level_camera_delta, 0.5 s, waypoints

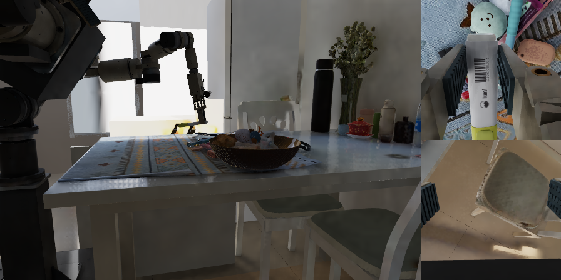R -164 -124 449, 55 83 12, 63 -32 -71, 76. L -31 108 1076, 18 98 -4, -19 0 -98, 22. Camera 214, 0 17 99, 100 0 0

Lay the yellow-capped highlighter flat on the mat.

L501498503518599496489
